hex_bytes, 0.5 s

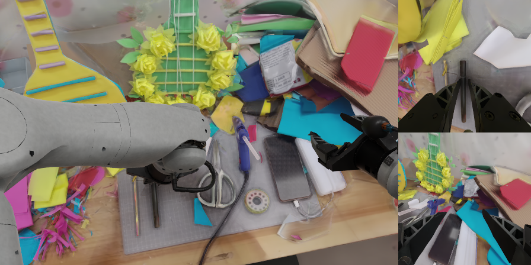R 261 659 299, -37 59 72, 89 1 45, 82. L -104 809 227, -29 96 -4, 95 29 12, 20. Camera 824, 0 92 40, 100 0 0

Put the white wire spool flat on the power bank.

8008008008008008000007C17936877CD81A827C25
